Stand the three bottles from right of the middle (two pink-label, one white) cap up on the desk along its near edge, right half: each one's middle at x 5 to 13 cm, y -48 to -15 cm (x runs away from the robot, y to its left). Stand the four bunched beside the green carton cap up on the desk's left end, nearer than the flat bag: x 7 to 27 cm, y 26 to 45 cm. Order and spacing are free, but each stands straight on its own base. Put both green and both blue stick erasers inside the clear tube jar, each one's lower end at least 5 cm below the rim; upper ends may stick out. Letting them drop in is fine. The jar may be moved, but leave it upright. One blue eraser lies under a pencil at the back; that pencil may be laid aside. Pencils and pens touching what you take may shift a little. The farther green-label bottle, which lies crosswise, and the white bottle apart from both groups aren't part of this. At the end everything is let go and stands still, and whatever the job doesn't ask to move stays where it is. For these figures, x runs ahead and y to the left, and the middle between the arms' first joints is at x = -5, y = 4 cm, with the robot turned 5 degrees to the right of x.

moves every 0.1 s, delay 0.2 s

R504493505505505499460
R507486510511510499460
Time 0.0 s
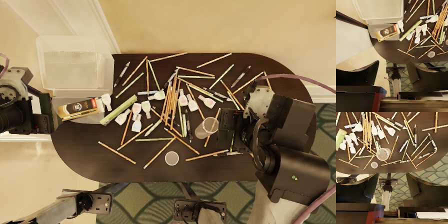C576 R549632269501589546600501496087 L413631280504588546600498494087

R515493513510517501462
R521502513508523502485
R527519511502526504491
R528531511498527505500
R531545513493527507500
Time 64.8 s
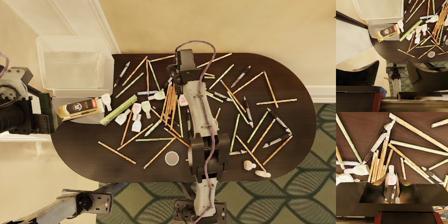C576 R517697326496594535599499516024 L413631280504588546600498494087

R497501504
R497504502
R498507499
R498509498
R499511498498500500500
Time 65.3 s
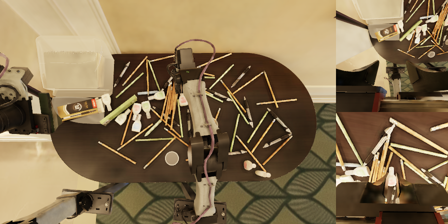C576 R517697327495593536599499516023 L413631280504588546600498494087

R499513498
R499514498497500500500
R499512498
R499510499
R499506499
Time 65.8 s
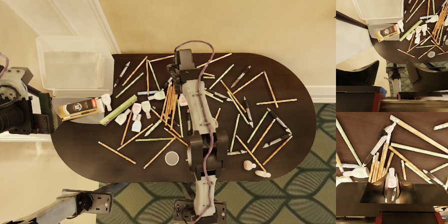C576 R517699327495594534599499517023 L413631280504588546600498494087

R499504500
R499504499
R499504499
R499504499
R499504499
R500504498
R500504498
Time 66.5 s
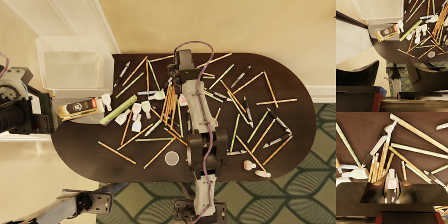C576 R516700327495594534599499517023 L413631280504588546600498494087

R500503498
R500503497
R500503497
R500502498
hold
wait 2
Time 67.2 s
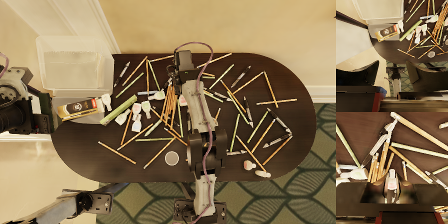C576 R516701327495594534599499517023 L413631280504588546600498494087

R500500500499500500478
R500500500499500499478
R500499500499500500486
R500499500499500500486
R500499500499500499486
hold
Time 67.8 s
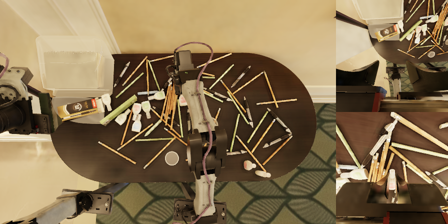C576 R516701327495594534599499517016 L413631280504588546600498494087

hold
R501499498
R501499498
hold
hold
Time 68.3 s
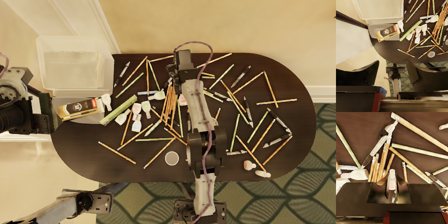C576 R516701327495594533599499517016 L413631280504588546600498494087

R501494501502500500490
R501489502
R502477504506500501490
R504465506510500501490
R520456505513503501490
R535446503515505502490
R556441503518510501490
R574442507520513501490
R586452503518516500490
R588460500517516499490
R583469492515516498490
